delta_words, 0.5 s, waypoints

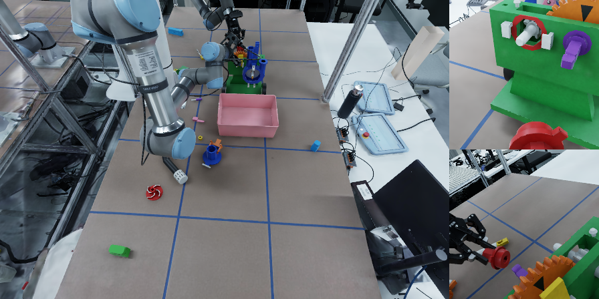R 53 738 1137, 38 55 74, 69 36 -62, 65. L 89 829 1389, 28 65 -71, -93 1 -37, 29. Camera 1012, 0 82 57, 100 0 0

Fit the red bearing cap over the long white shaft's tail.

R right 0 close 1 L right 81 up 29 near 88 tipnear 10 cw 26 tipright 5 close 28
